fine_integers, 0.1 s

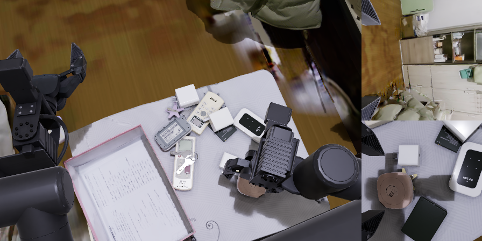R 214 -139 62, -6 4 -100, -58 -81 0, 89. L 588 213 268, 95 -15 -28, -16 -99 1, 108. Camera 159 55 905, 29 -9 -95, -29 -96 0
21414,-13912,6235,-29725,9540,1037,8868,58825,21318,26793,24296,-1858,18207,10800

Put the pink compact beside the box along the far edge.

21371,-13950,6205,-29743,9493,1022,8815,58825,21319,26793,24296,-1858,18207,10800
